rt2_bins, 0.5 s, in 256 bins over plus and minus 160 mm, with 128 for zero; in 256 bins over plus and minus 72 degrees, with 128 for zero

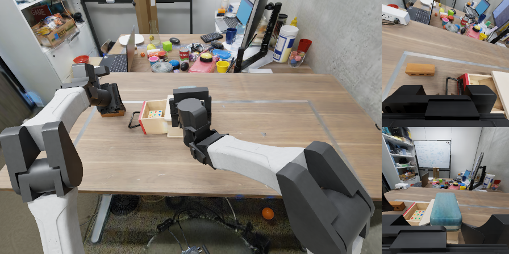R 513 42 162, 98 10 -16, 11 -99 1, 70. L 588 319 102, 73 -15 -67, 4 -97 25, 32. Camera 13 24 621, 69 2 -73, 2 -100 -1

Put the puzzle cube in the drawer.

0 156 129 98 128 129 128 153 140 120 103 128 128 130 147
